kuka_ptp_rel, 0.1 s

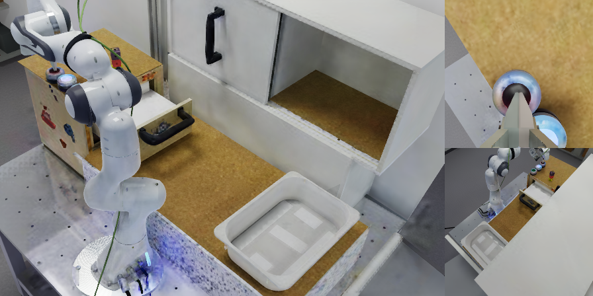R joints 43 4 34 -92 -5 104 63, 593 -155 285, 16 -10 -98, -49 -87 0, 0. Camera -920 620 1294, 49 -58 -65, -73 -68 5

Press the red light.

PTP_REL {A1 0.03, A2 -0.04, A3 -0.03, A4 -0.08, A5 0.02, A6 0.05, A7 0.00}
GRIP(0.2)
